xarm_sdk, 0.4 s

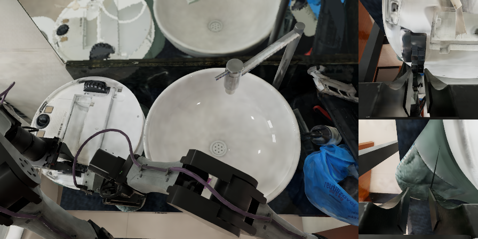R 156 210 34, -8 37 -93, 100 0 -9, 32. L 224 370 127, -6 -22 -97, 98 -18 -2, 19. Camera -2 7 930, 41 8 -91, 3 -100 -7
right.set_servo_cartesian([155.7, 209.7, 34.1, -174.6, -21.6, 87.9])
right.set_gripper_position(310)
left.set_servo_cartesian([224.1, 370.4, 127.0, -178.6, 13.2, 80.0])
left.set_gripper_position(187)

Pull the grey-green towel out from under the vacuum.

right.set_servo_cartesian([134.1, 220.6, 43.6, -170.8, -26.9, 83.4])
right.set_gripper_position(504)
left.set_servo_cartesian([228.0, 374.9, 123.1, -178.9, 12.0, 80.4])
left.set_gripper_position(0)
